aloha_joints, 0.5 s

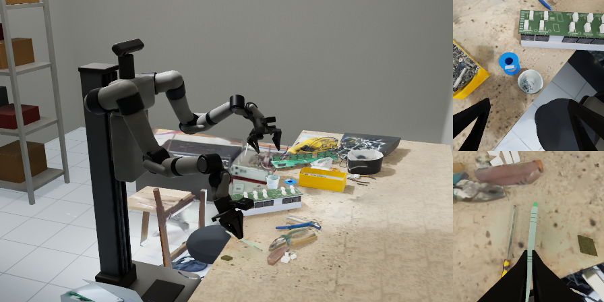R joints -16 -7 27 -95 -19 77 -15, 570 -346 45, 52 -13 -85, -35 -93 -7, 5. L joints -3 31 5 -132 -17 63 -74, 514 187 149, 46 -53 -71, -76 -65 0, 89. Camera 1003 -1653 833, -32 88 -34, 94 34 0
[-0.056, 0.538, 0.092, -2.308, -0.295, 1.097, -1.299, 0.99, -0.281, -0.131, 0.469, -1.659, -0.334, 1.351, -0.256, 0.06]

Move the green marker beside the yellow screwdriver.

[-0.056, 0.538, 0.092, -2.308, -0.295, 1.097, -1.299, 0.99, -0.282, -0.098, 0.468, -1.620, -0.322, 1.315, -0.285, 0.00]
